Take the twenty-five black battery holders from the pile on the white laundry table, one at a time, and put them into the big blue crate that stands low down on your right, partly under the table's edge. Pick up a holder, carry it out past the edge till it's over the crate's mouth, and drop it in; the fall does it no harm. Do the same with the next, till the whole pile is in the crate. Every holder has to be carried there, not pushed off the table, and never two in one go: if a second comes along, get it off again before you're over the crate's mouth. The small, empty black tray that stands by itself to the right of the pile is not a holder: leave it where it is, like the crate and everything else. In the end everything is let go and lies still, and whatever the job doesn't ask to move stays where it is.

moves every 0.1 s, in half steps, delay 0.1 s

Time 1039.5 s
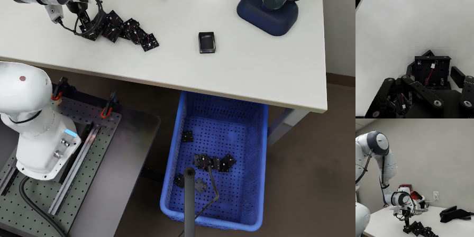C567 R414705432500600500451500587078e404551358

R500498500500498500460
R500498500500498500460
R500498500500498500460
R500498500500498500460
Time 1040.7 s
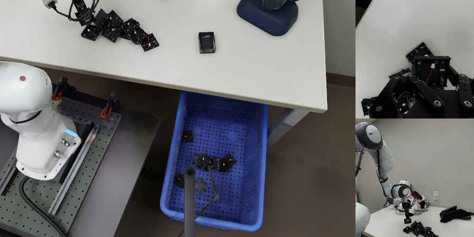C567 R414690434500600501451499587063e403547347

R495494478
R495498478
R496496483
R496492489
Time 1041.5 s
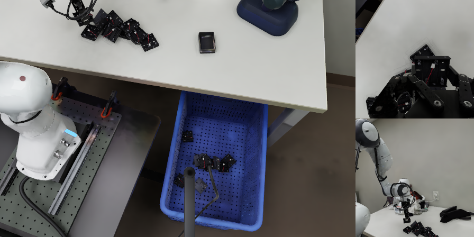C567 R414688431500600500450500587063e402546343

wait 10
R522502502500504500490e505502504
R578502502502514501490e517504511
R667502495500530503490e536508519
R770500474501544506490e558514527
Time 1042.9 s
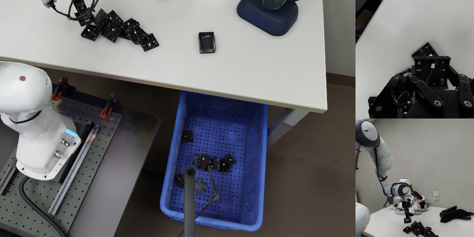C567 R421688431500600500455500589063e404546343

R729502476499536504490e551512526
R782502437499544504490e567518529
R822502379499554504490e582522523
R750504398499542504490e566520521
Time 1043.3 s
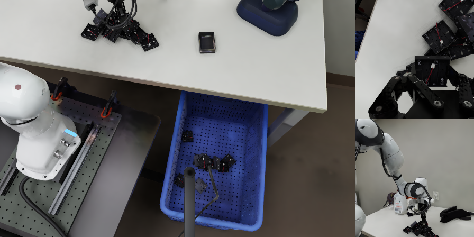C567 R457687423499600501474499597063e411547344

R793502327499550504490e582524510
R690504379499534504490e559518510
R727500306499544502490e574524499
R658500361499530502490e556518502
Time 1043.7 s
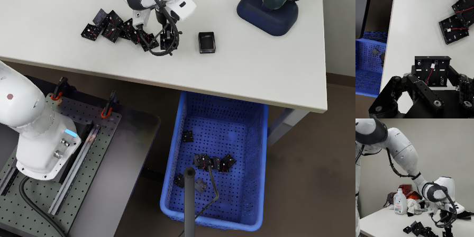C567 R497687399498600501498499600063e421550344

R691496277500540500490e570522488
R632498339500528500490e553518492
R648492270498536499490e563522480
R636488234498538499490e565524471
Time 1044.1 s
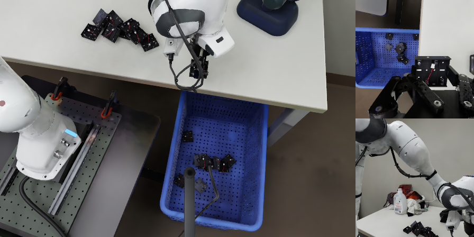C567 R521686369499600501516499599063e429552341

R602492294498530499490e552520478
R581492300498526499490e547520477
R554496365498518499490e537516486
R535500426500510500490e528514497
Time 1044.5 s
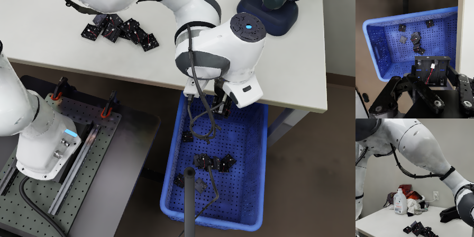C567 R536683331500600500533500594063e435553336

R524504468
R517504496
R513504503
R512504502
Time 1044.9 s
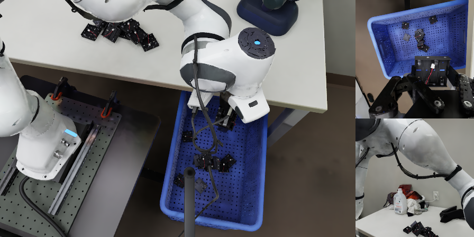C567 R538683327500600500535500594063e437554335

R512504502
R510504500
R507502501
R504502498
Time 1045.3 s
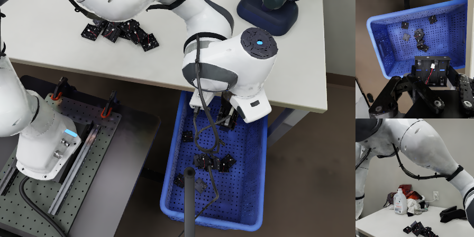C567 R539683327500600500535500594063e438555336

hold
hold
hold
hold
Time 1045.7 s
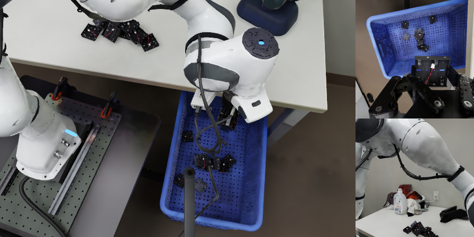C567 R539684327500600500535500594063e438555336

hold
hold
hold
hold
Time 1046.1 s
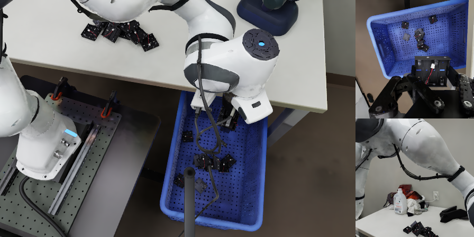C567 R539684327500600500535500594063e439555336

R499496502500500500516
R499494502500500500515
R499494502500500500515
R497494500500500500508
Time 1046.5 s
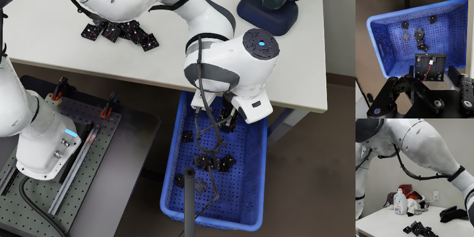C567 R539684327500600500535500594078e439555336

R497496500
R497496500
R497496500
R497496500
